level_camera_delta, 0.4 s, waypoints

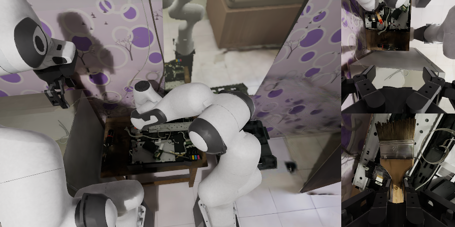R -166 972 617, -7 99 8, 46 10 -88, 20. L -354 507 427, 0 100 0, 10 0 -99, 85. Camera 1135, -2 82 57, 100 3 0

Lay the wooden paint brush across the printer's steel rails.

R601507558491541495480 L500500500500500500500
